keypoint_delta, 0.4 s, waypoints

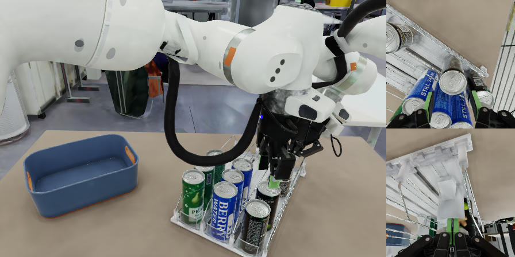R 283 481 677, -46 79 -40, 65 -1 -76, 0. L 174 399 508, 0 100 1, 12 1 -99, 61. Camera 562, 1 49 87, 100 -3 0

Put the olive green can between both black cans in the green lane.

R508447506472499529525499469 L432441507502500495501500504
